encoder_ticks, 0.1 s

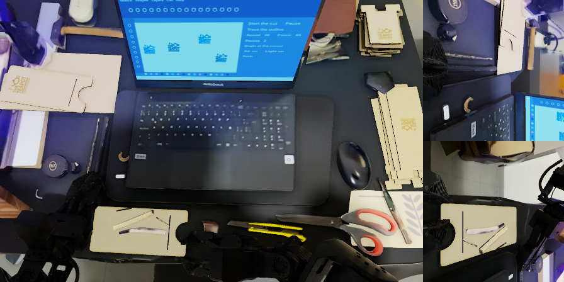R joints 13 -19 49 -88 23 1 33, 106 122 11, 0 80 -60, 100 1 1, 25. L joints -18 49 -121 -64 71 -71 39, 253 346 13, 87 -5 -49, -5 -100 0, 7. Camera 153 30 716, 27 7 -96, 6 -100 -6
2193,1830,2607,1049,2315,2065,2419,25,1845,2601,671,1316,2851,1236,2489,7

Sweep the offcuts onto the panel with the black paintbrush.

2192,1831,2608,1052,2314,2062,2419,18,1853,2605,688,1313,2846,1242,2490,2
